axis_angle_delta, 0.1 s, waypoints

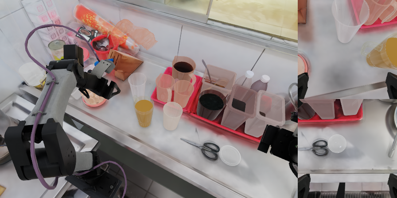R 273 -276 311, 49 -2 -87, 0 -100 2, 90. L 286 320 225, 62 -21 -76, -17 -98 13, 90. Camera -60 -49 767, 54 29 -79, 48 -88 0

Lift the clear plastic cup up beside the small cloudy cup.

left position: 3.6 2.2 -3.3; rotation: -0.17 -0.77 -0.62 23.7
